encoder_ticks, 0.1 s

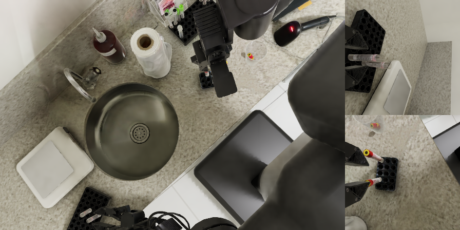R joints -71 -34 97 -122 29 27 88, 318 -50 136, 4 -8 -100, 45 89 -6, 27. L joints 47 19 9 -103 37 -22 34, 219 536 62, 65 67 -36, 71 -70 0, 29. Camera 139 145 873, 20 -1 -98, -67 -73 -13
1239,1658,3155,663,2379,2351,3053,27,2588,2262,2149,875,2468,1796,2431,29

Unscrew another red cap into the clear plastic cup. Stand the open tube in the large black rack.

1238,1687,3159,679,2388,2376,3067,28,2604,2261,2142,861,2463,1789,2438,30
